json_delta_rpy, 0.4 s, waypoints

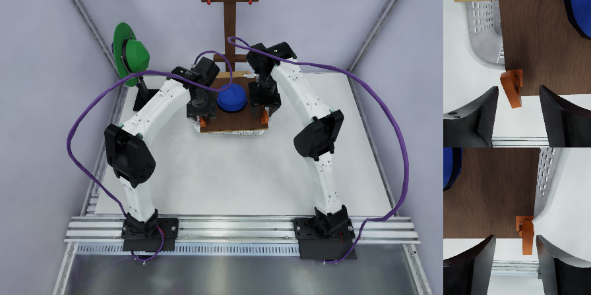R 385 -107 169, 15 0 -99, 5 -100 1, 50. L 371 114 170, 41 1 -91, 1 -100 -1, 50. Camera -117 18 842, 47 4 -88, 0 -100 -4

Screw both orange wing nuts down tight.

{"right": {"position": {"x": -1.6, "y": -4.7, "z": -2.3}, "rotation": {"roll": -0.8, "pitch": 0.9, "yaw": -0.2}}, "left": {"position": {"x": -1.1, "y": -0.2, "z": -5.5}, "rotation": {"roll": 0.0, "pitch": 1.0, "yaw": 0.7}}}
